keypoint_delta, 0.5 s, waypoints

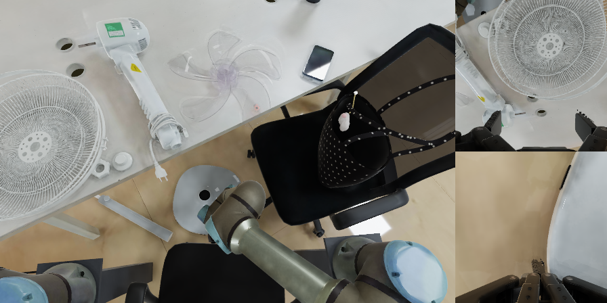R 41 1486 83, -1 100 1, -21 -2 98, 0. L -468 344 254, -3 88 47, -100 0 -8, 87. Camera 1510, 4 93 36, 100 -4 0

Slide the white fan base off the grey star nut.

R493509460510503561494455629 L500500500
